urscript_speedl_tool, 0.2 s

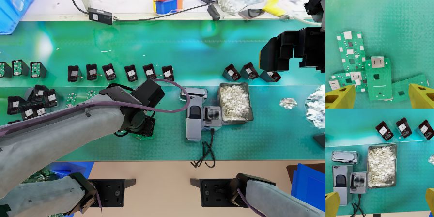R 270 255 218, 1 89 47, 100 0 -1, 94. L -88 521 156, -5 99 15, 98 8 -18, 56. Camera 561, 0 92 40, 100 0 0

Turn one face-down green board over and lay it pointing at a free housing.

speedl(in_tool([0.000, 0.000, 0.000, 0.00, 0.00, 0.00]), a=5) # right
rq_move(0) # right
speedl(in_tool([0.000, -0.001, -0.002, 0.00, 0.01, 0.01]), a=5) # left
rq_move(105) # left
